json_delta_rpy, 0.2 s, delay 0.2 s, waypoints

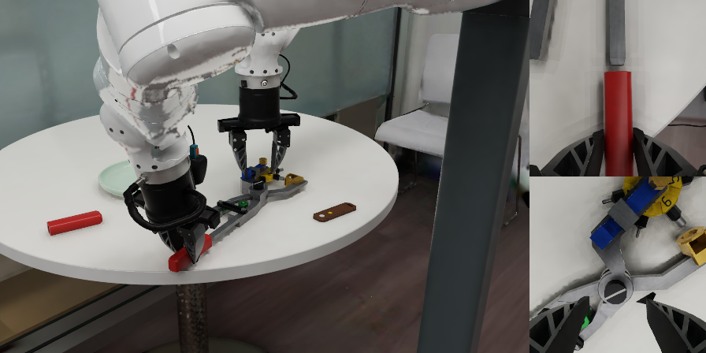R 387 -12 66, 0 1 -100, -65 -76 0, 52. L 347 230 20, 2 -25 -97, -100 -9 0, 20. Camera -180 770 465, 53 -75 -39, -82 -58 0

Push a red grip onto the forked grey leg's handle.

{"right": {"position": {"x": 0.4, "y": -0.5, "z": -19.2}, "rotation": {"roll": -0.3, "pitch": -0.3, "yaw": -0.3}}, "left": {"position": {"x": 0.9, "y": -1.2, "z": -0.2}, "rotation": {"roll": 0.0, "pitch": -0.1, "yaw": 0.2}, "grip": 0.00}}
